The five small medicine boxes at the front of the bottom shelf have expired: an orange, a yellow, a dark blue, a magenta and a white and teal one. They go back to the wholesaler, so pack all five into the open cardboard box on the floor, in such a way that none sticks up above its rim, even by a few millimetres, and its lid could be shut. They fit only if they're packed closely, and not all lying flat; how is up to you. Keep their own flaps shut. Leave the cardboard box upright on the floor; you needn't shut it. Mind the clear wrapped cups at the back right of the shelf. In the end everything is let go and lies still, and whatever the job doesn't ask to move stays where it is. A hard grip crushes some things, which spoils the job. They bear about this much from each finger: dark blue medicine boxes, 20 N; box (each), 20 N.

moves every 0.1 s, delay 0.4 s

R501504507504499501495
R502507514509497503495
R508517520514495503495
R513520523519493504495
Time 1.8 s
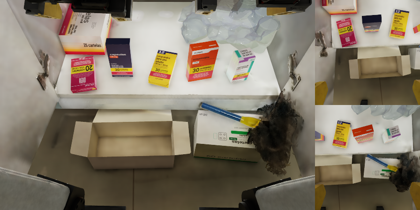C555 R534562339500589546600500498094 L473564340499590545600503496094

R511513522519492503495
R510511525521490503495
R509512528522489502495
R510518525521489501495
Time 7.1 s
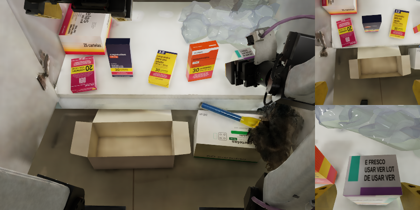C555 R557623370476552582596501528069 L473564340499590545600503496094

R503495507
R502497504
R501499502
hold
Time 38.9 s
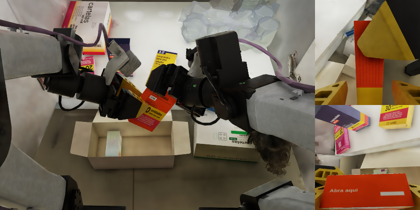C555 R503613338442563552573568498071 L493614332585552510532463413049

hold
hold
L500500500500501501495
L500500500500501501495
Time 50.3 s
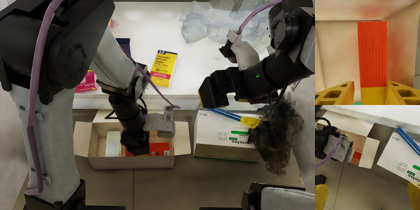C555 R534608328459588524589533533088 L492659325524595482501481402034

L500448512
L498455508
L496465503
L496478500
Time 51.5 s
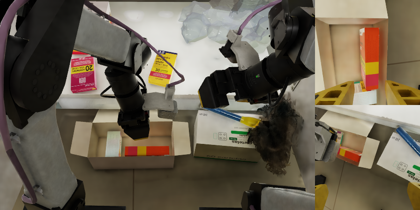C555 R534608328459588524589533533088 L492640327523595479502478402034

hold
hold
hold
L499499503502498500540
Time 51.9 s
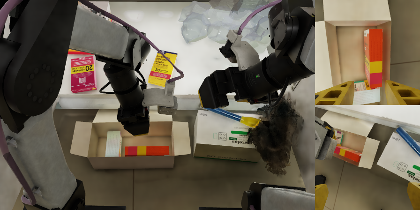C555 R534608328459588524589533533088 L492638328525595482501481402034

L498497505503495498540
L496492510506489496530
L494490513508483495509
L494489515509478493505
L496488517510476491500
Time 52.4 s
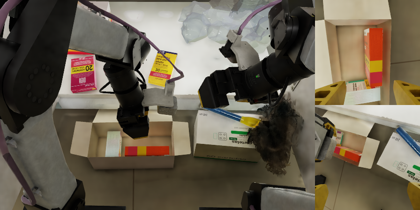C555 R534608328459588524589533533088 L492638329524596483501482402063

L497488519510475490500
L498487520511474489500
L499487522511474489500
L499486523511474488500
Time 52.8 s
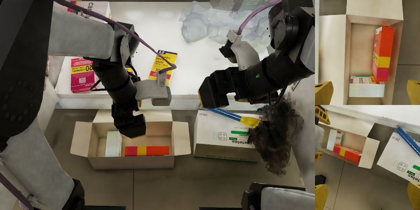C555 R534608328459588524589533533088 L489634333529596496515491402082

L499485524512474488500
L498485525512474488500
L497485525513474488500
L496484527513473489500
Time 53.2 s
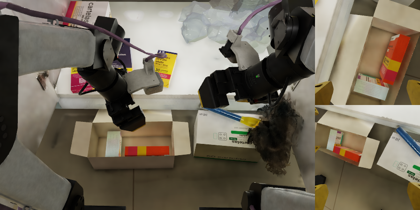C555 R534608328459588524589533533088 L486629337534593514537500407082

L494484528514472489500
L493482530514472489500
L492481530515472490500
L491480531515472490500
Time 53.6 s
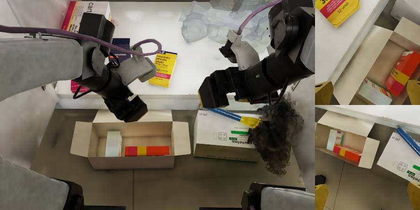C555 R534608328459588524589533533088 L485624342537587532558506419082

L490480530516472490500
L490479530517471489500
L491478530517472489500
L491476530518472489500
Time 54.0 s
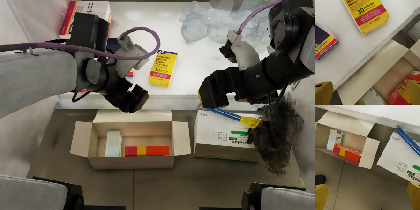C555 R534608328459588524589533533088 L482619348532579552579509439082

L490474531518472489500
L489474530518471489500
L489474529518472489500
L489475527518472489500
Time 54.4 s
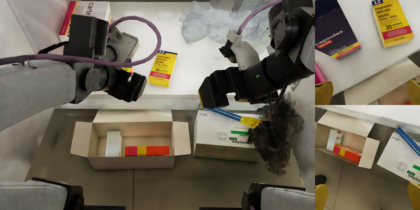C555 R534608328459588524589533533088 L480616353523572565590509458082

L490480523516476491500
L491485519513480492500
L493489515510486494500
L495491512508491495500
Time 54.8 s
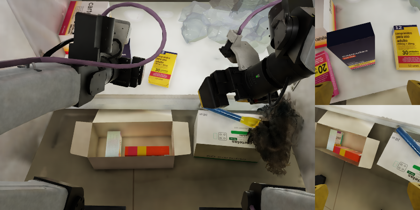C555 R534608328459588524589533533088 L477609360509560579599506484082

L498493510507494496500
L500494509506496497500
L500495508506497497500
L501495508505497497500
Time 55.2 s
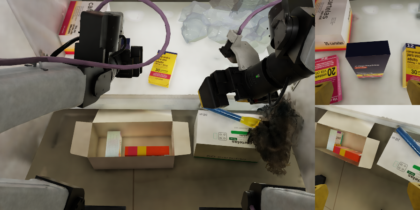C555 R534608328459588524589533533088 L475607363500555583600503497082

L501495507505498498500
L501496505504499498500
L501496503503499499500
hold
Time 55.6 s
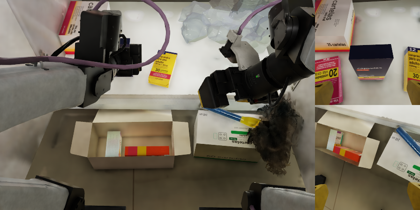C555 R534608328459588524589533533088 L475606364499554584600502500082

hold
L500503498
L500503498
L500503499
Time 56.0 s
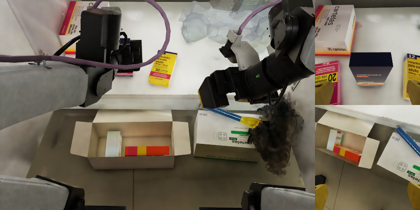C555 R534608328459588524589533533088 L475605366498550587600500502082

hold
hold
hold
hold
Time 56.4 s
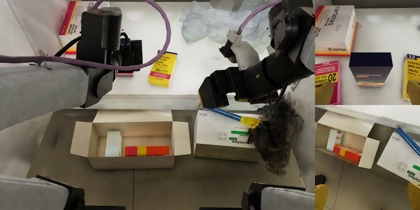C555 R534608328459588524589533533088 L475605366498550587600500502082

hold
L501502504501501500500
L502504509501502499500
L502509516
L503510520502503499500
L502506521503503499500
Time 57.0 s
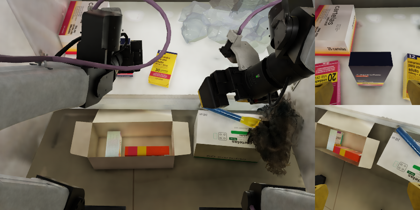C555 R534608328459588524589533533088 L475605366498550586600500502082

L503499522504503499500
L503493522505503499500
L504490521506502499500
L503490519506502500500
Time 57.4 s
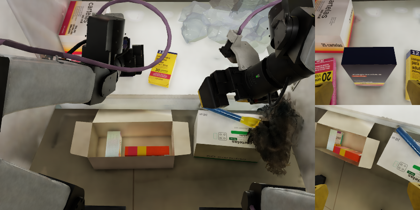C555 R534608328459588524589533533088 L475613369498554584600501501082

L502491517505502500500
L502490515504502500500
L501490515504502500500
L502491516504502500500
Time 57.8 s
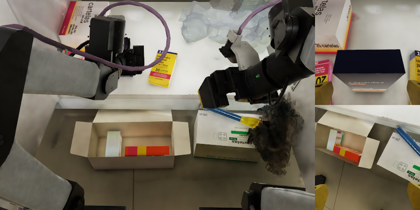C555 R534608328459588524589533533088 L476615372499554584600500501082

L502492515504502500500
L502491513504502500500
L501489510504502499500
L501488509504502499500
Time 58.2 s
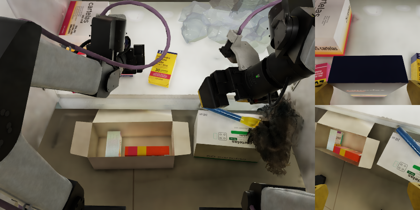C555 R534608328459588524589533533088 L476616374499553585600501501082

L501488509504502499500
L502488509504502500500
L502490508503501500500
L501494505
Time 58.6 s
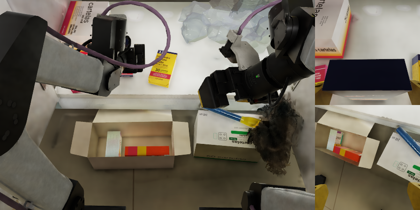C555 R534608328459588524589533533088 L476617375499553585600500501082

L500498501
hold
L500502499
L500502499
